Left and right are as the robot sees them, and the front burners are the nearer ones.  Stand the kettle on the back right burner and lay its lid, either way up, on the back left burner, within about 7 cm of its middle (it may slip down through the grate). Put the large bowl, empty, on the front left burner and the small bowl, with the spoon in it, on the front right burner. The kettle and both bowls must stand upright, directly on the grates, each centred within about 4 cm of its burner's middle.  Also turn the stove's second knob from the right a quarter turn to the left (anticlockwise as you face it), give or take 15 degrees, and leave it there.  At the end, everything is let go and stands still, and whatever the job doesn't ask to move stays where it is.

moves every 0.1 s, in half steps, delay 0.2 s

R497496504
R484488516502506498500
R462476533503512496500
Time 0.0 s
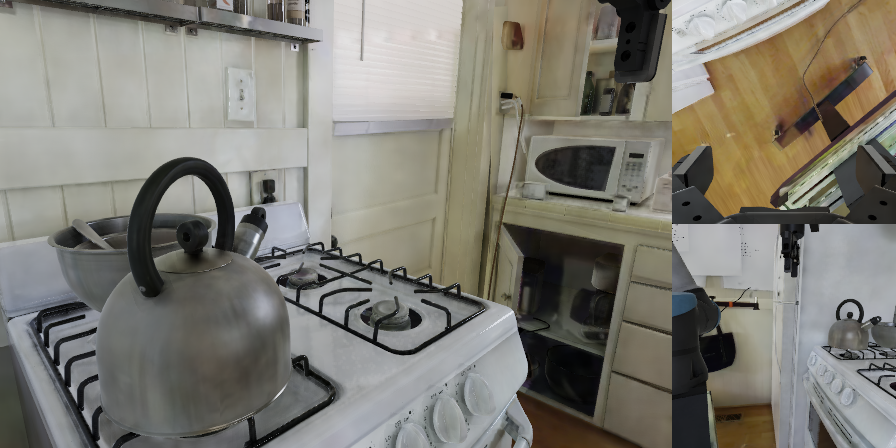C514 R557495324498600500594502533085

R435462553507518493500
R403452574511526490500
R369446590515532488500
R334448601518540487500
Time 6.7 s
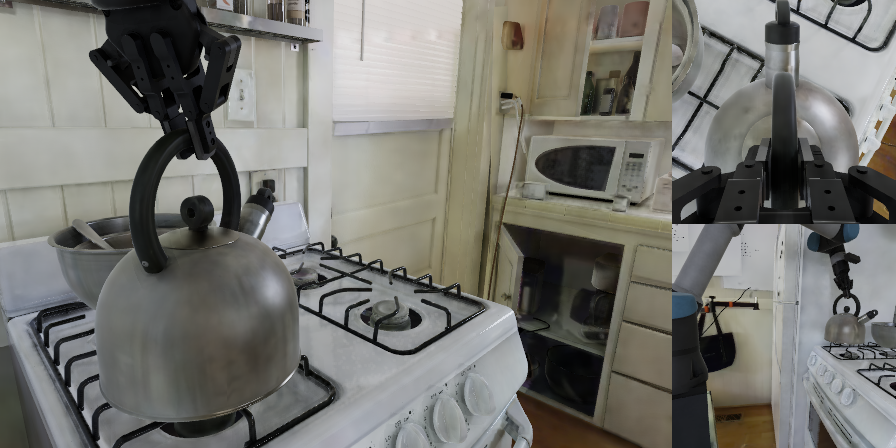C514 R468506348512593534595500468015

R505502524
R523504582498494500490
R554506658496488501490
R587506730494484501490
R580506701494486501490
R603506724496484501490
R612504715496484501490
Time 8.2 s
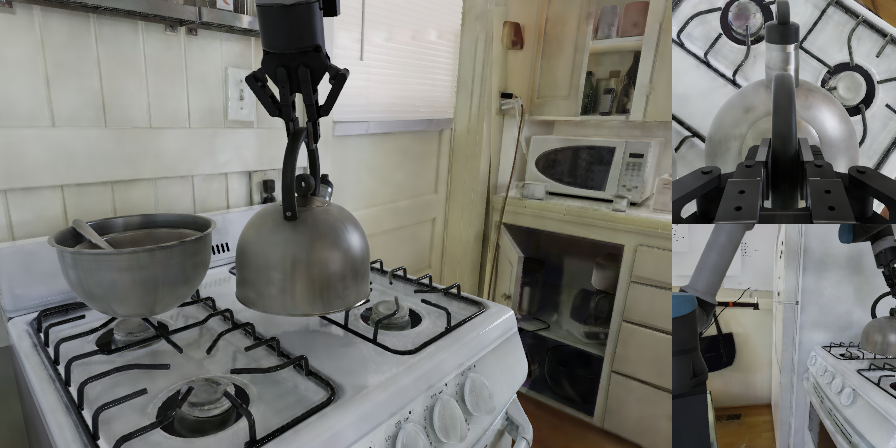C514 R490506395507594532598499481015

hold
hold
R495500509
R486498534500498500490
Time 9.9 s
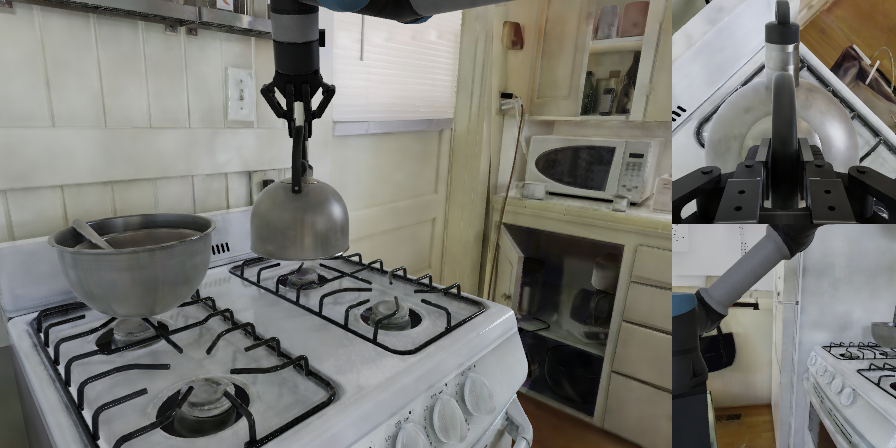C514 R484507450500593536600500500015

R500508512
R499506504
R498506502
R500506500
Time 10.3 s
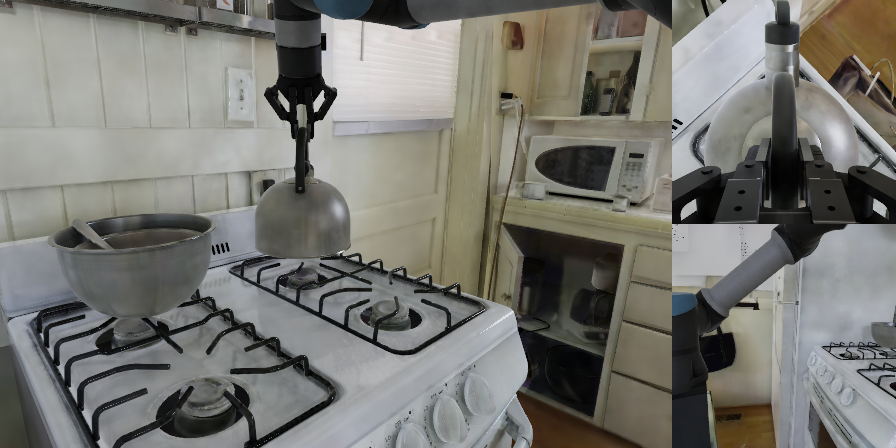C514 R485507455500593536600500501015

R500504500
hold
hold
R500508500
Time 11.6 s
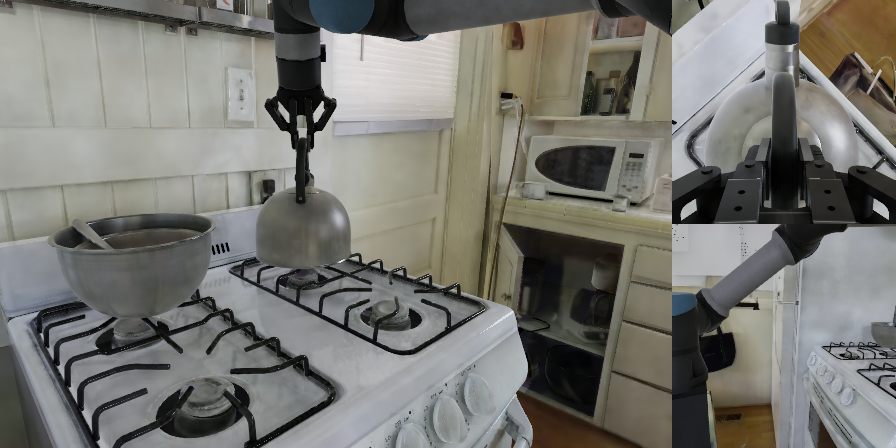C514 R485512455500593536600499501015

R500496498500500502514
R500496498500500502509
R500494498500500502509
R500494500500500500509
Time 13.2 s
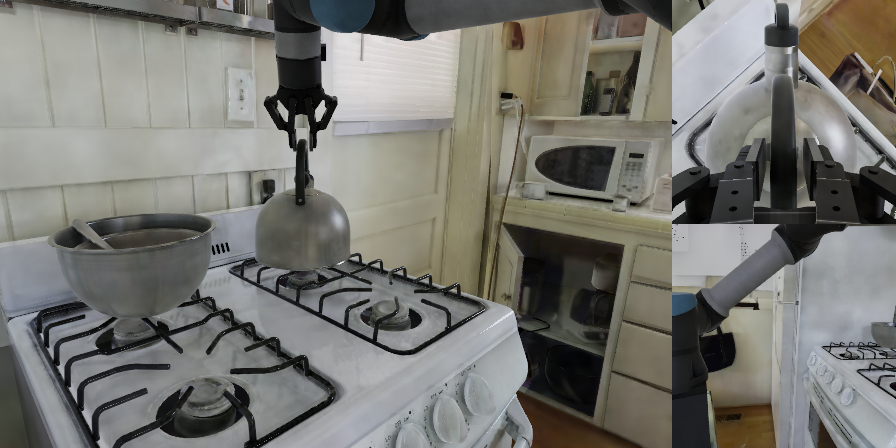C514 R485512455500593536600500501024

R499454480
R499448478
R499446478
R499444476
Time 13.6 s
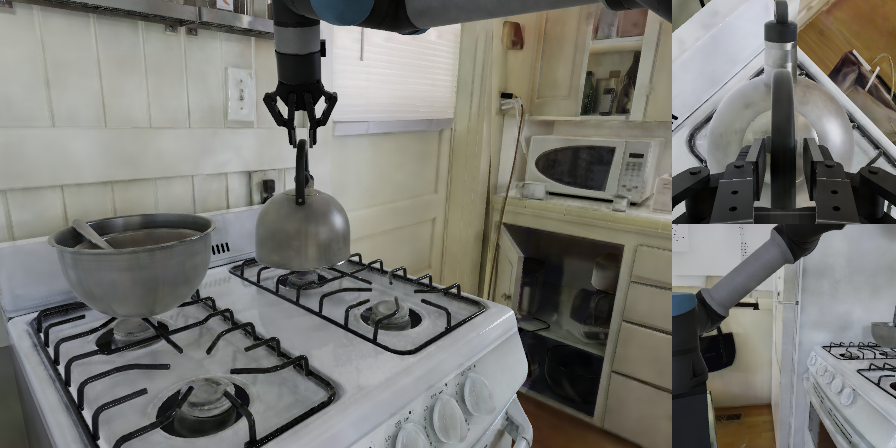C514 R485509453501594535600499501024

R499444476
R499444476
R500454482
R500464488
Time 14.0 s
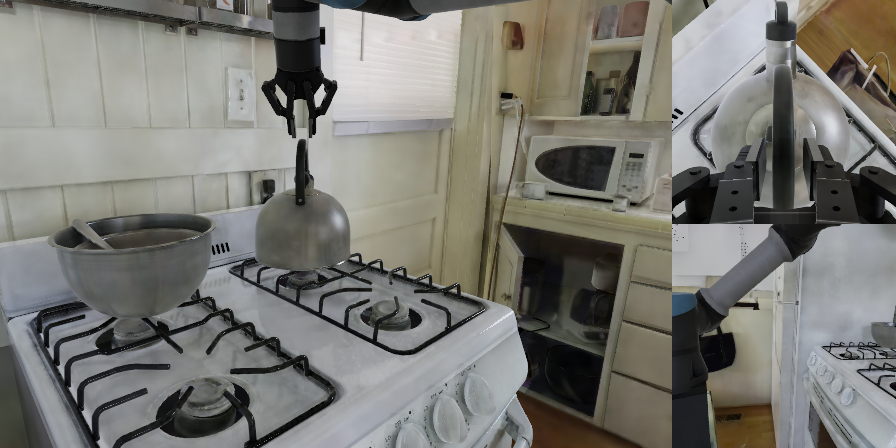C514 R485505451501594535600499501024

R501472492
R499480494
R499484496
R500490498
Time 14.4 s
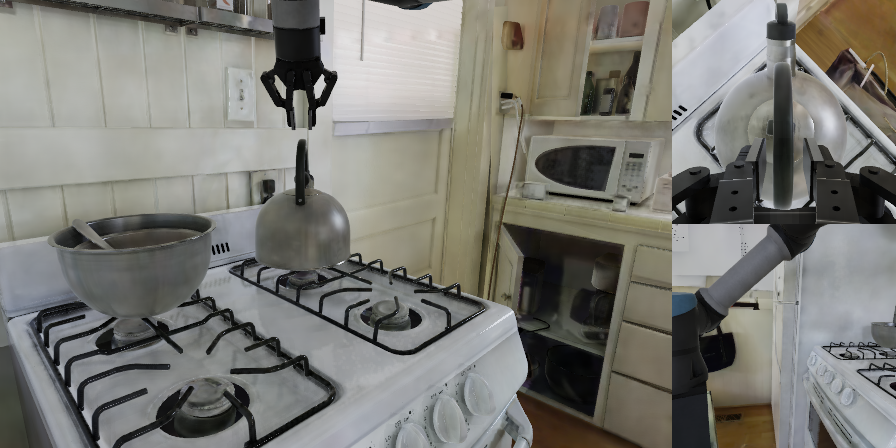C514 R485501449501594535600499501024

R500494500
hold
hold
R500504500
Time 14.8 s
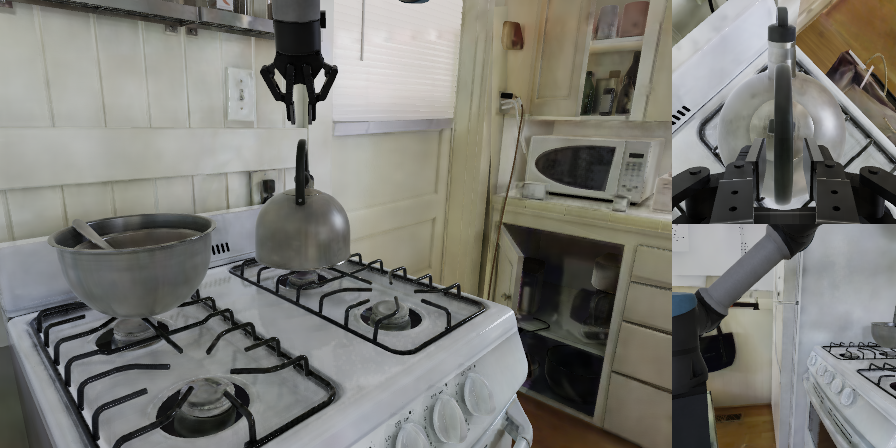C514 R485499448500593536600500501024

R500506500
R500506500
R500506500
R500504500
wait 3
R476514489499494504500
R415542457494482513500
R332580404489462526500
R246618336485440538500
R276604352486448534500
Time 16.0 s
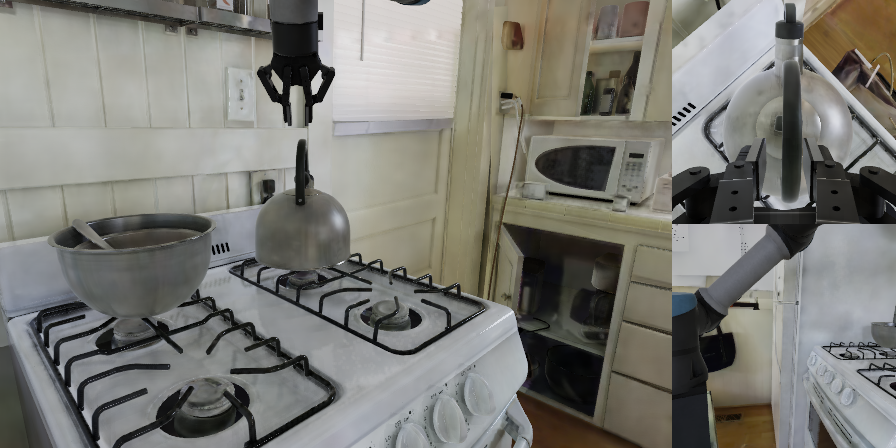C514 R481501447497594535600502503024

R333580383489460526500
R308590344488452530500
R274604290485438536500
R306590314486446532500
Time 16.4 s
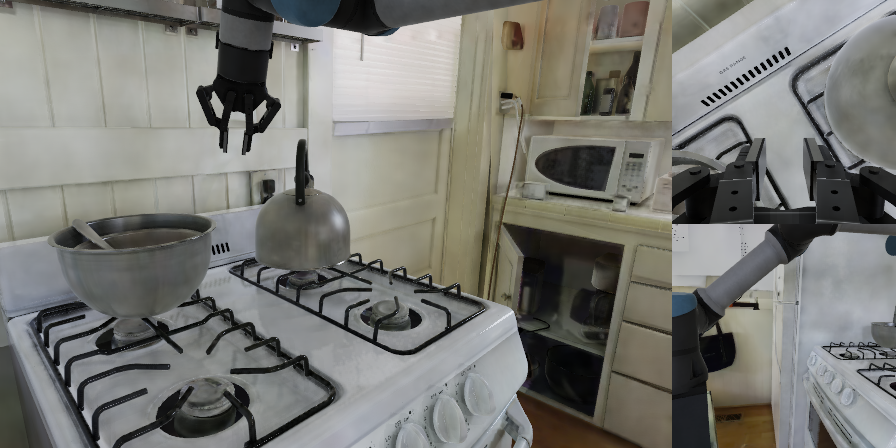C514 R457511432479594528596515522024

R355570354489458524500
R352572330488454528500
R356572316488452528500
R382560344489460524500
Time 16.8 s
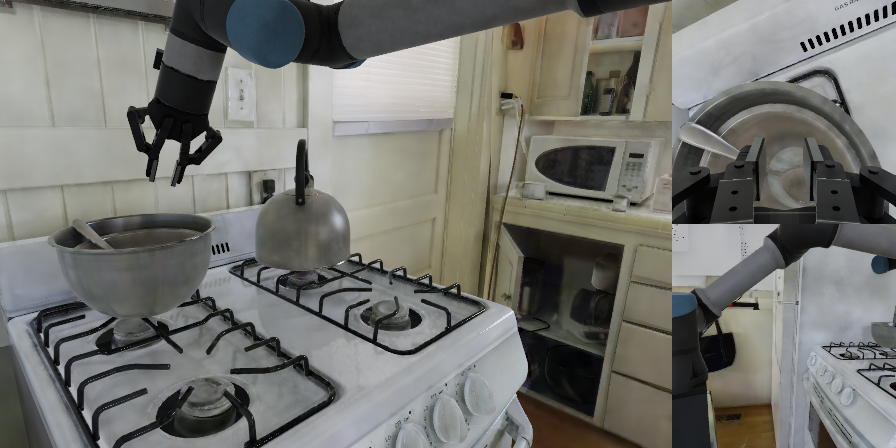C514 R433522410461591516586530542024

R403550362491466519500
R439534409494478513500
R464524444497486506500
R480516470499492504500
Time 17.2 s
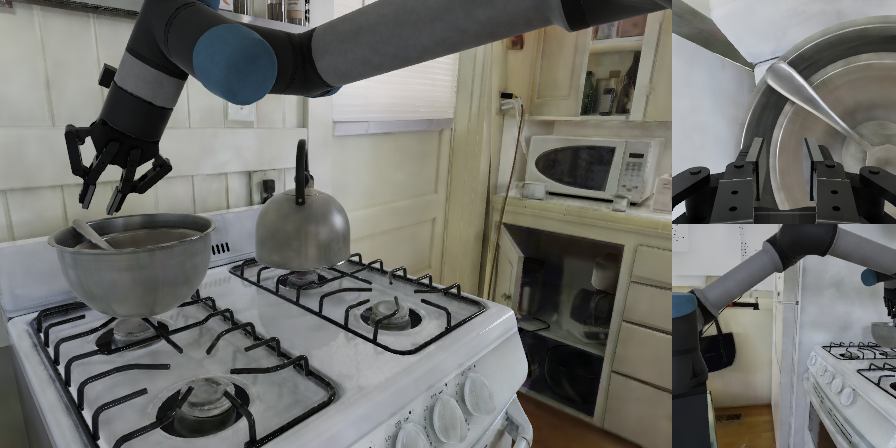C514 R418528391450586505574540554024

R490512485
R495510493
R497508496
R498508498
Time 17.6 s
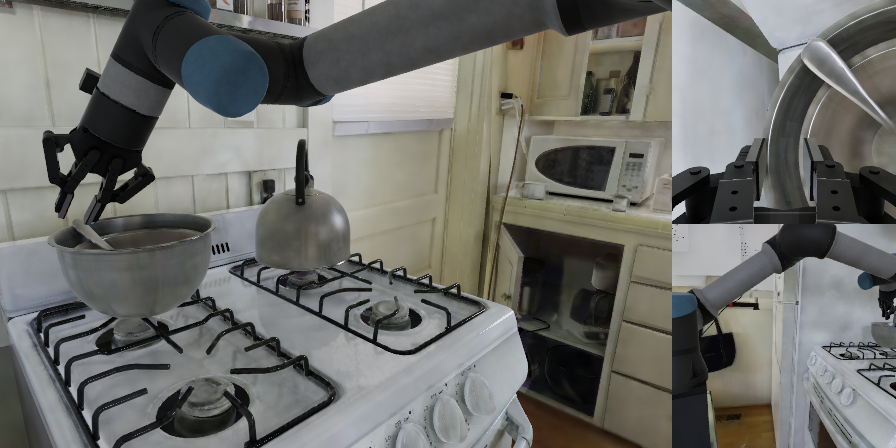C514 R415530386448585502571542557024

R500506498
hold
hold
hold
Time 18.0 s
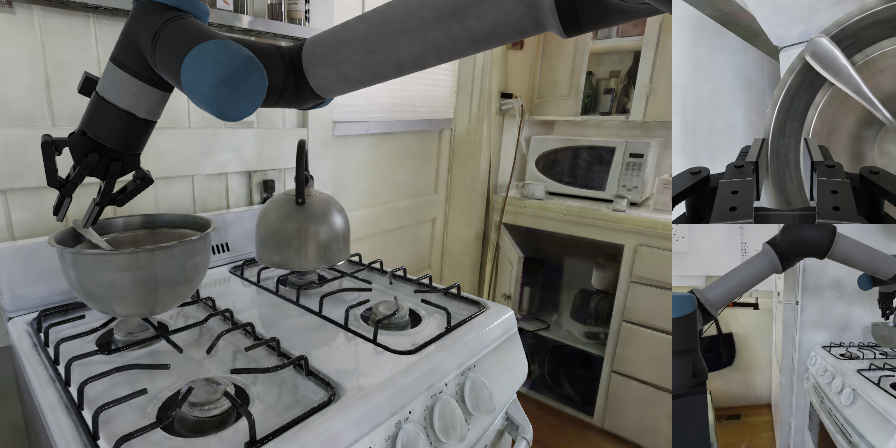C514 R415531386447585501570543557024

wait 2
R500508502
R500518502
R500528502
R502536502
R502540502
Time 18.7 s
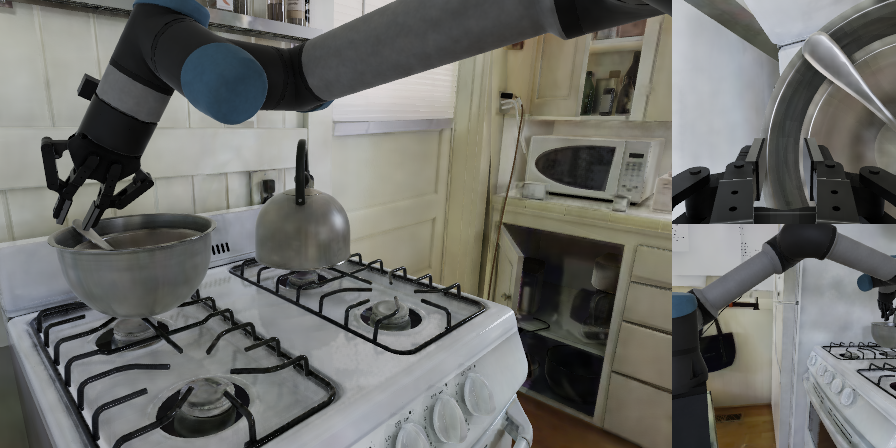C514 R415531386447585501570543557024

R502544502
R500544502
R501544504
R501540504
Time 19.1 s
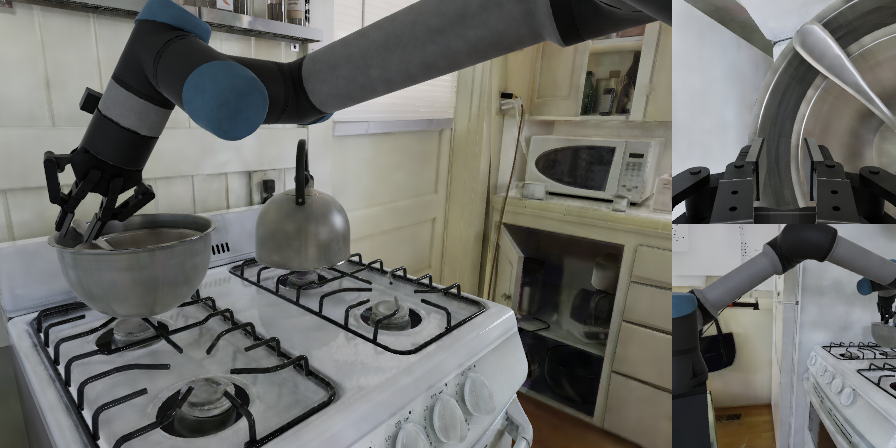C514 R415536386447585501570543557024

R501538504
R502536502
R502534502
R502526502
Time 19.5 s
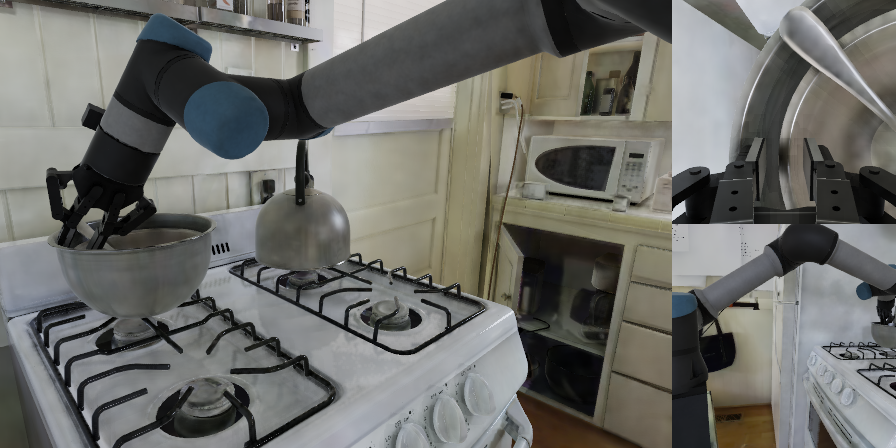C514 R415541386447585501570543557024

R500518502
R498510500
R496506499
R496502499500502500476
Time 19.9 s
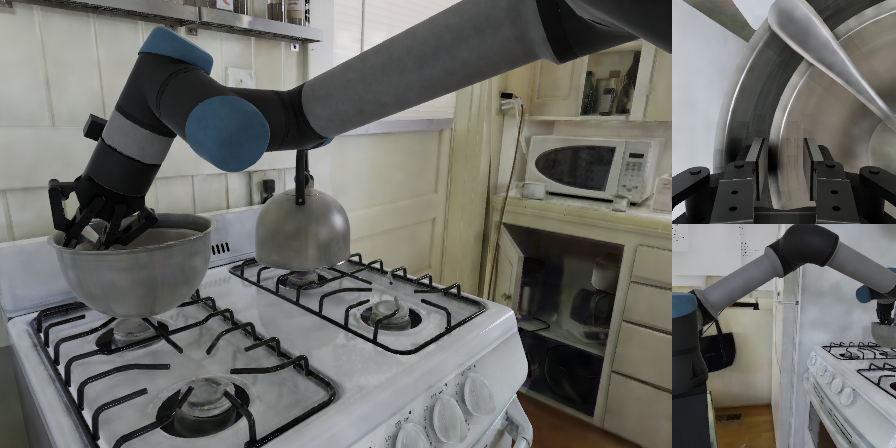C514 R415544386447585501570543557024

R496500499500502500476
R496498501500500500476
hold
R498500500500500500482
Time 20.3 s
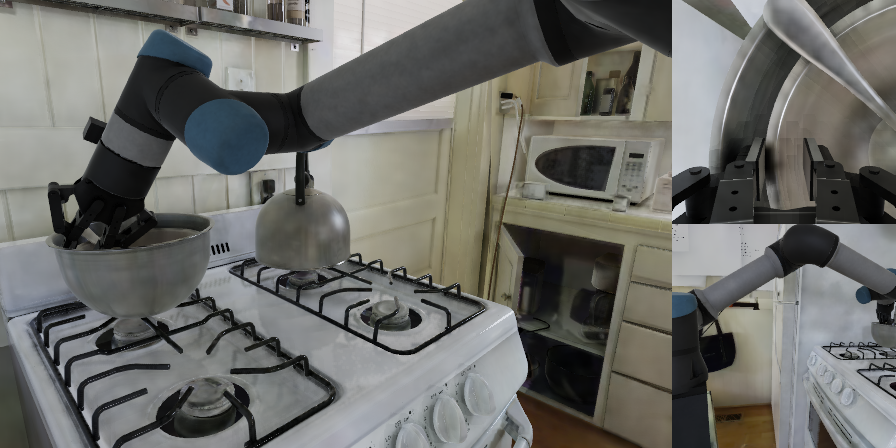C514 R415545385448585502571542557021

R498500500500500500482
R498500500500500500482
hold
hold
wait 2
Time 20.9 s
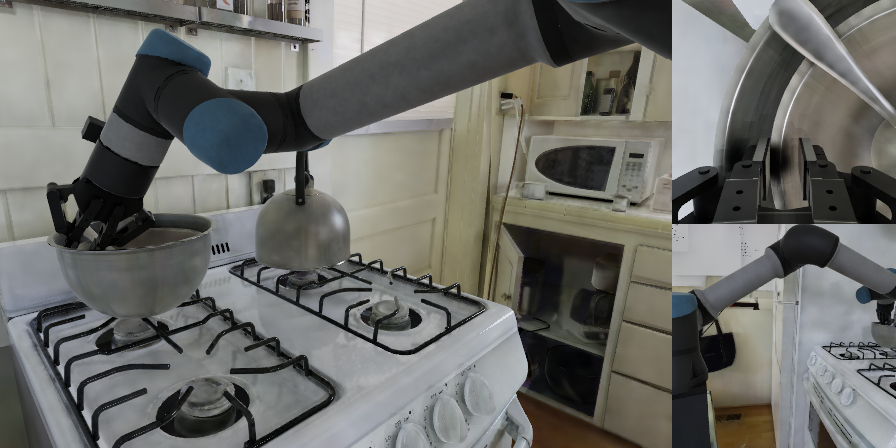C514 R414544385448585502571542557017

R502490500
R502478500
R504466501
R504456501
R504446503
R506442503
R507440505500500502484
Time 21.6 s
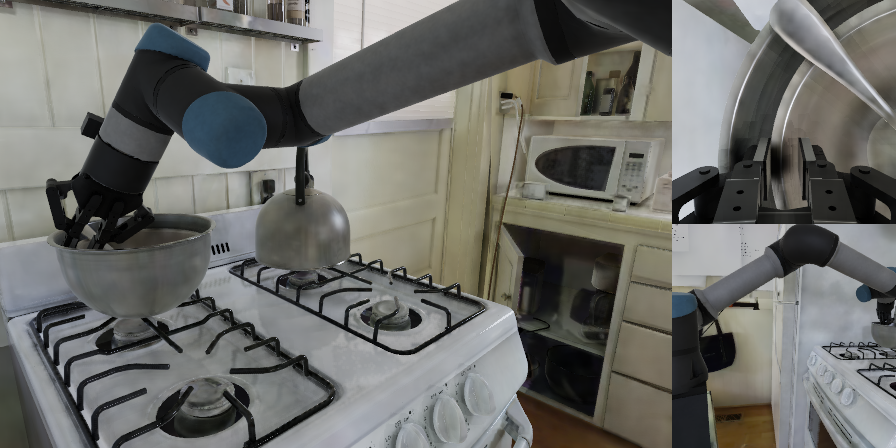C514 R414543385448585501571542556016

R509438507500500502485
R509436507500500502486
R509436509
R509436509
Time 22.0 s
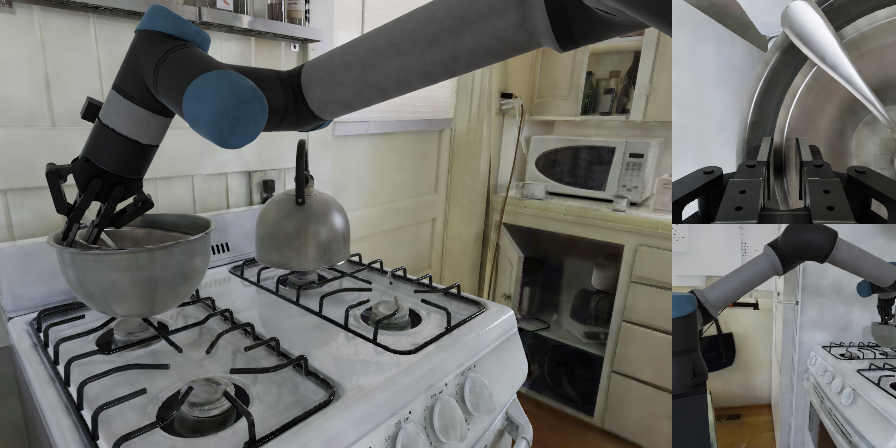C514 R415537386448585501571542556013

R507436509499500504488
R507436507499500506489
R507436507497500506490
R507434505499500506490
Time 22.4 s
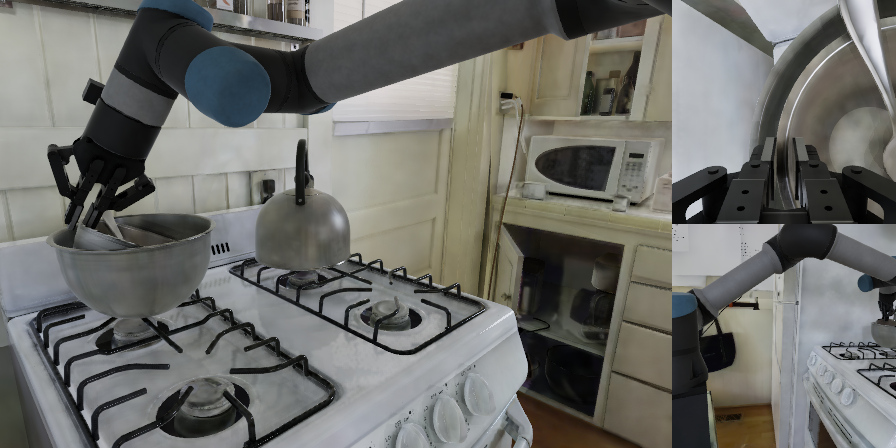C514 R416532386448585501571543556010

R509432505499500506490
R508432503
R508432503
R508432501
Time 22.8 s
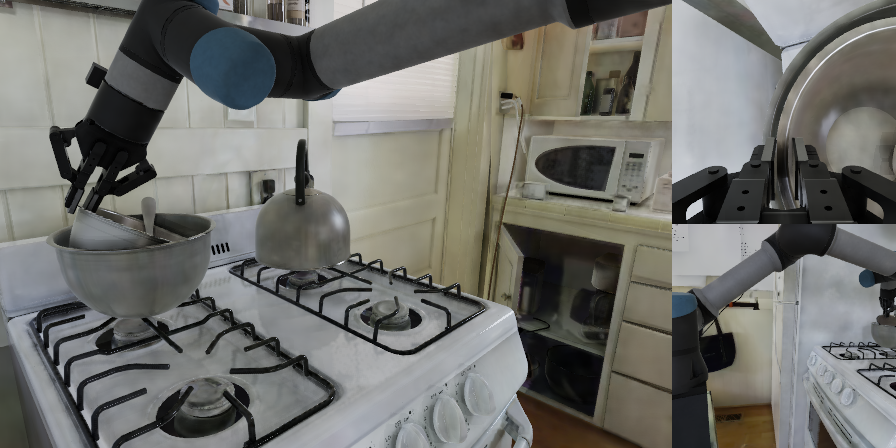C514 R416527386447585499570545556010

R508432499
R508432499
R508432497
R508432497
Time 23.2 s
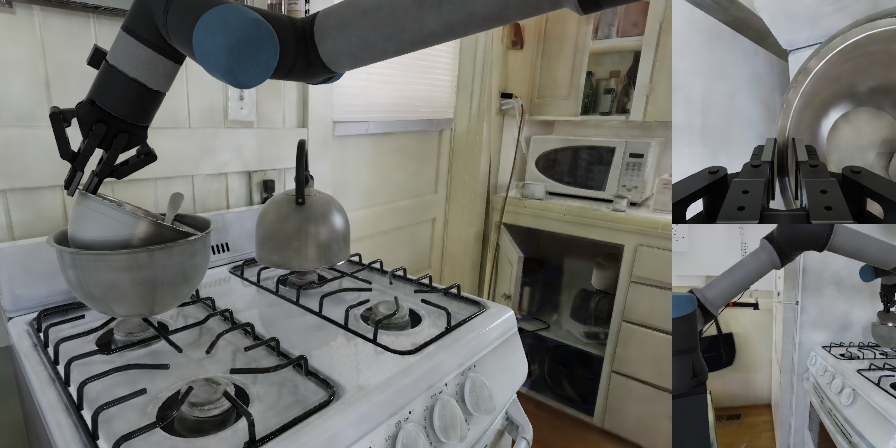C514 R417522386446584499570545556010

R508432497
R510432497
R510430497
R510430497
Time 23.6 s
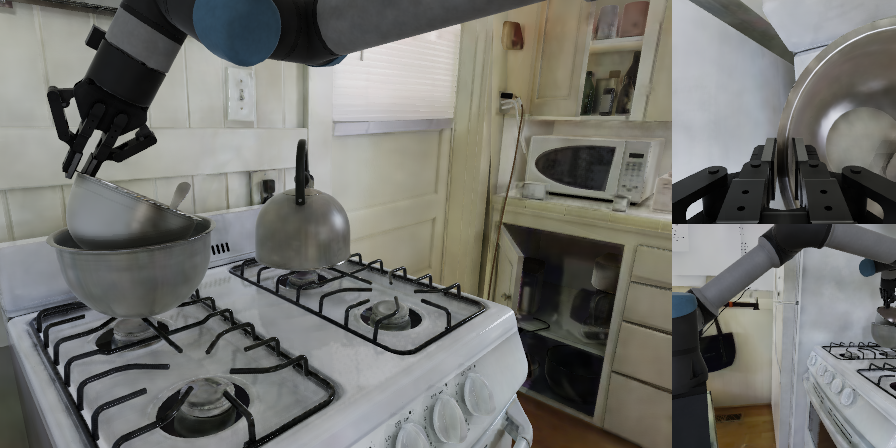C514 R418516386446584499570546556010

R508430497
R507432495
R507432495
R509432495
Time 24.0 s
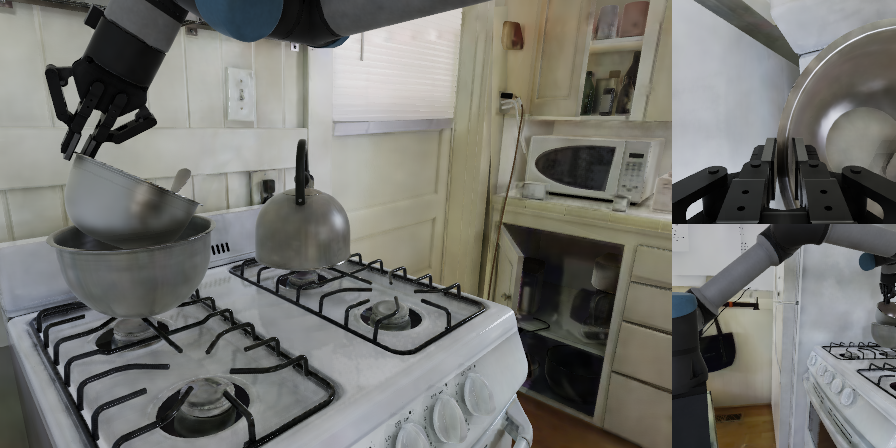C514 R419509385446584499570546556010

R509432495
R508444497
R506454497
R504466499
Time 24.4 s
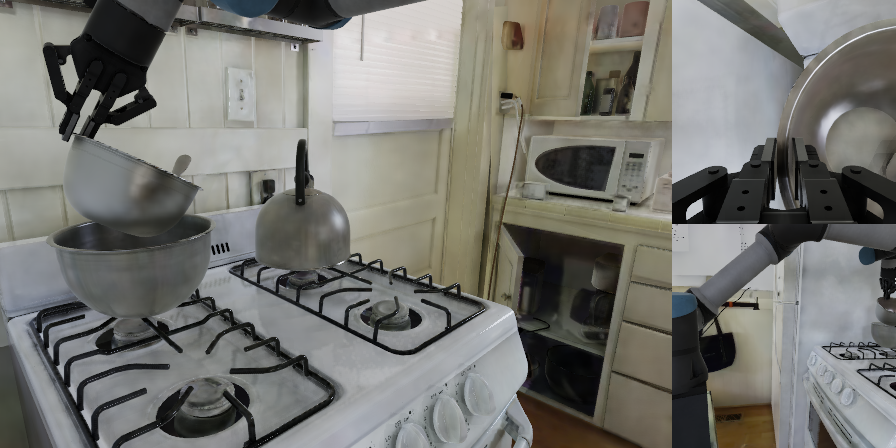C514 R419504384446584499570546555010

R502472500
R502476500
R502480500
R502486500
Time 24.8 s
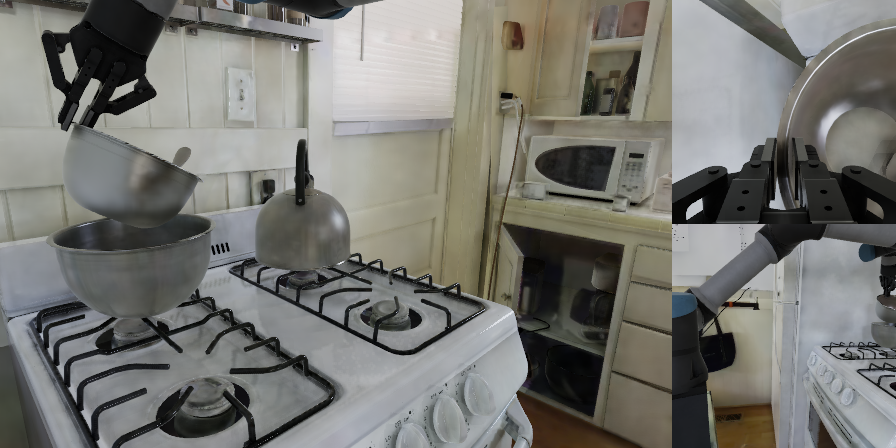C514 R420501384446584499570546556010

R502492500
hold
hold
R500506502
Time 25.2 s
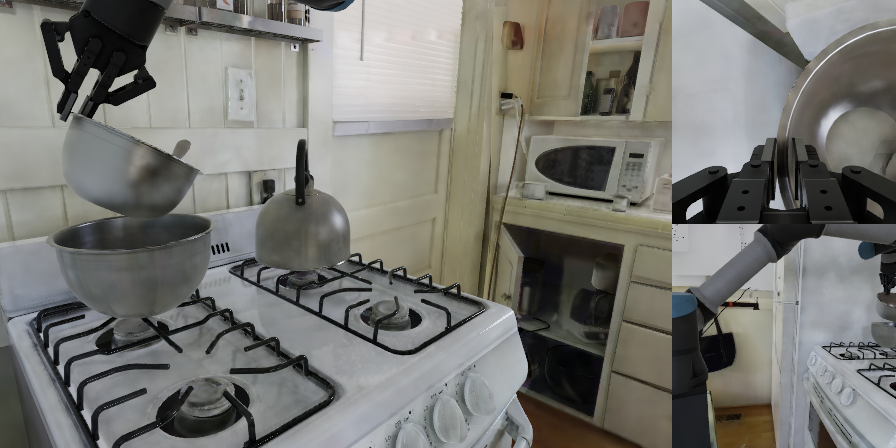C514 R420498384445583500569546556010

R500508502
R500508502
R500508500
R500508500
R500506500
R500506500
R498504500
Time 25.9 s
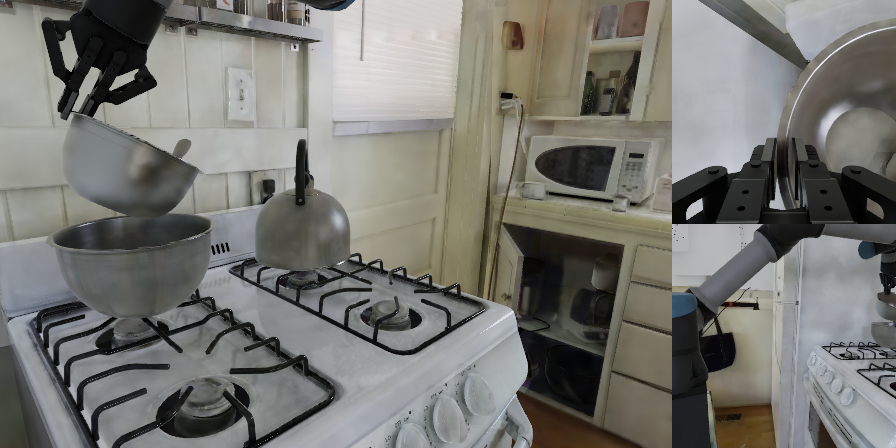C514 R420498384445583500569546556010

hold
hold
hold
hold
hold
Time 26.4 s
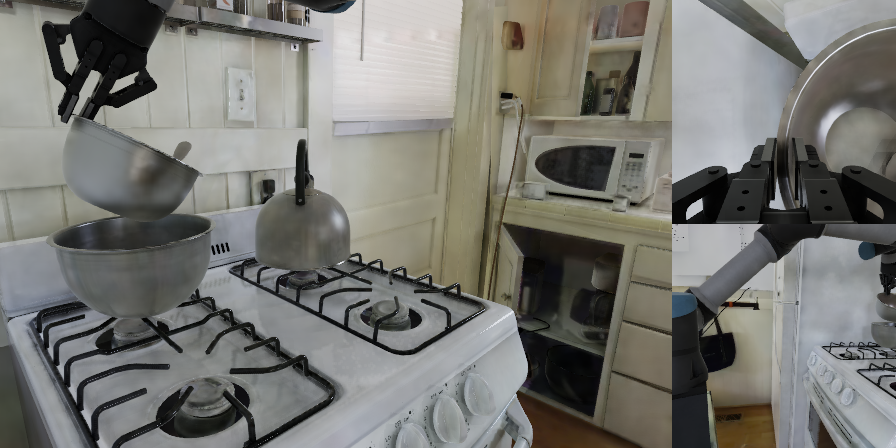C514 R420499384445584500569546556010

hold
R513496506
R550492524
R601486547500498498490
R662478565499498496490
R716474574499496496490
R757476568499494494490
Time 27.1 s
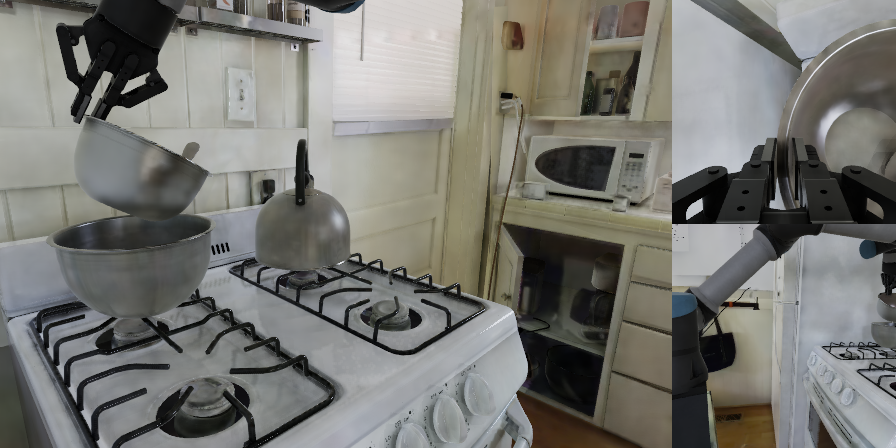C514 R425499387446584499569546556010

R708482549
R716488533
R710496516498496498490
R698502504
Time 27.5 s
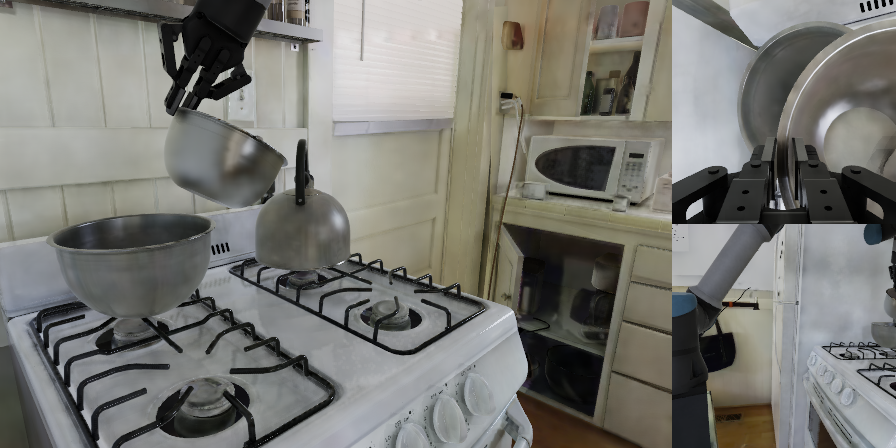C514 R451496395448585498569544557010

R665502496
R614502493
R570500493
R538498495
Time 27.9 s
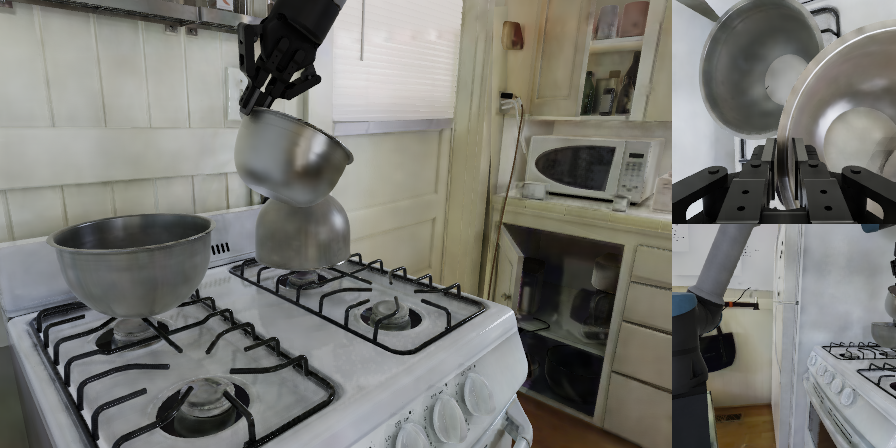C514 R474497397448586496569544557010

R520498497
R508496499
R500498500
R496498501
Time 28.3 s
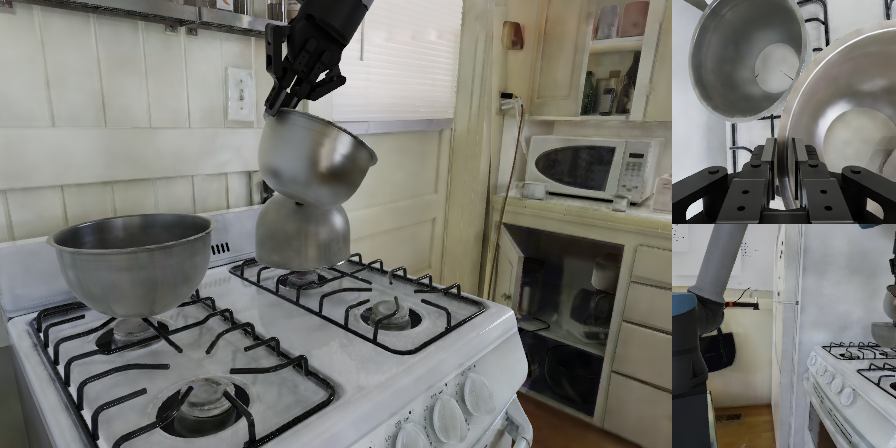C514 R480497396448585496569544557010

R494500501
R494500501
R494500501
R494500501
R496502501
hold
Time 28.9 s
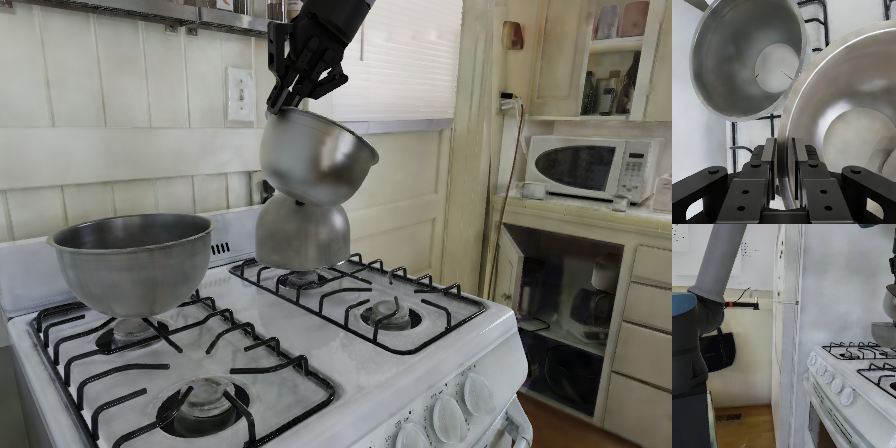C514 R481496396448585496569544558010

hold
R524520515
R585566549496496503490
R665620583495494505490
R653612574495496505490
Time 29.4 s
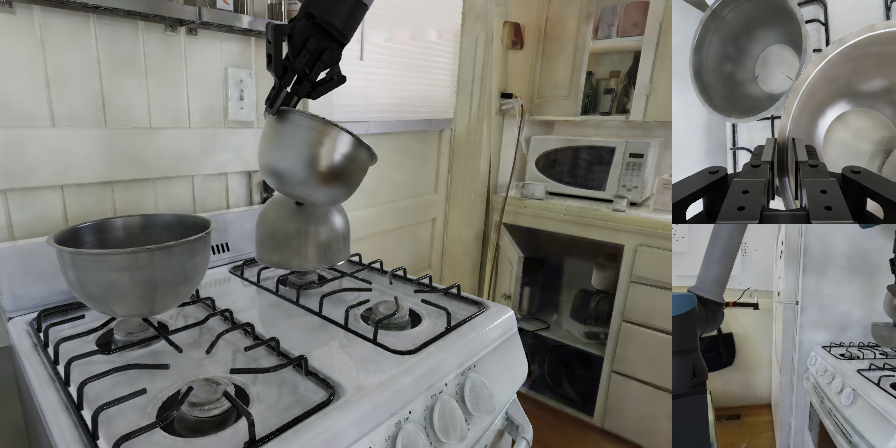C514 R480497396448585496569544558010

R705640581495496507490
R719644569495496511490
R678614551495498509490
R652594534497498508490
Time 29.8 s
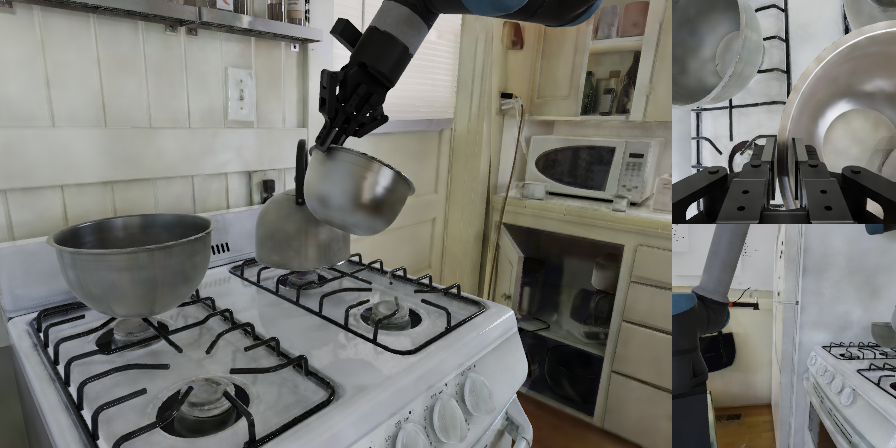C514 R499511406447584493567547558010

R599558517499500506490
R562534508
R535516503
R518506500
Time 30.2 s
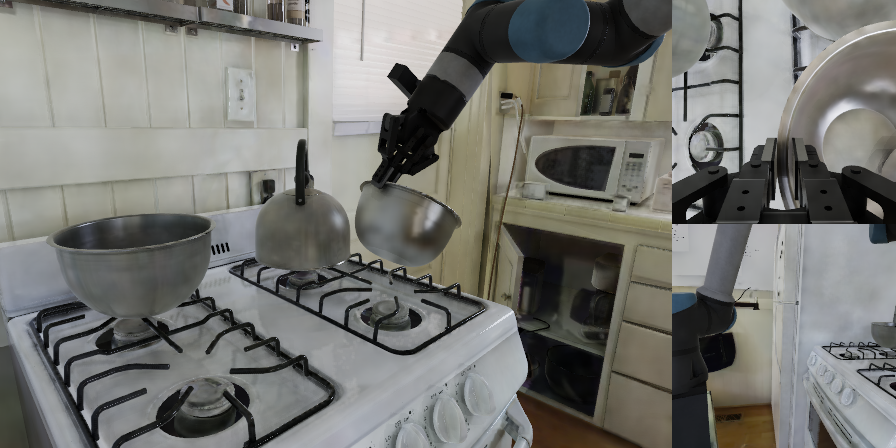C514 R518524412444582491565550558010

R510500499
R506498497
hold
hold
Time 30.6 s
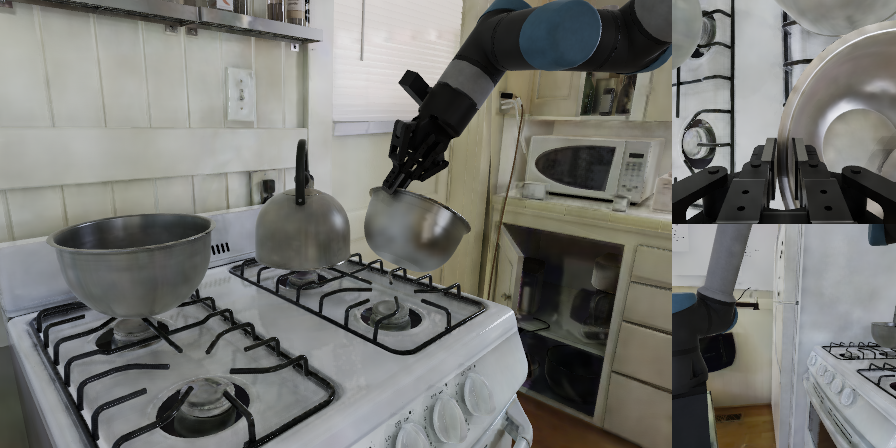C514 R521526412443582491564550558010

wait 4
R498512500500498498490
R498522500499498494490
R496530499503498492490
R493536495504498487490
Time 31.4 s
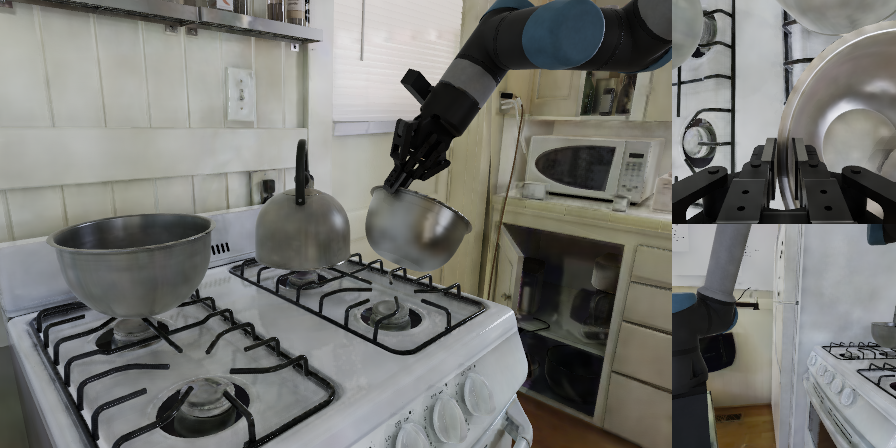C514 R522525412443582492564550558010

R487536490510498485490
R482534484512500482490
R479532479515500480490
R477530477517500479490
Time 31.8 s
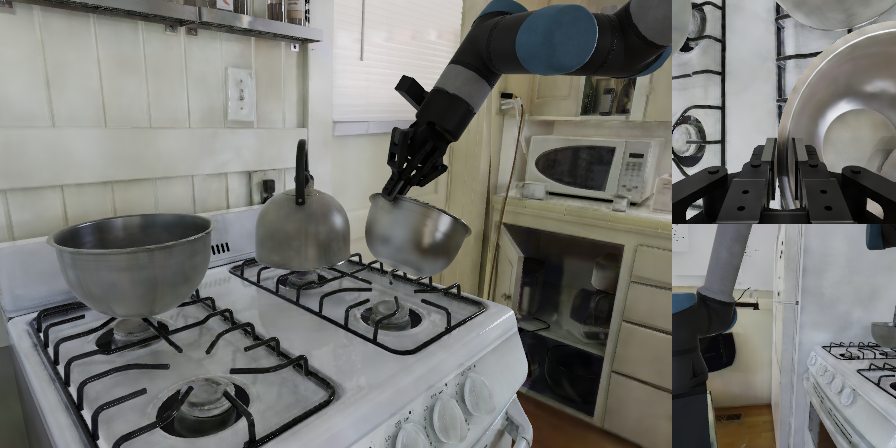C514 R521528411447585493566546559010

R474528475519500479490
R474524473519500479490
R474524473521500477490
R474522473521500477490
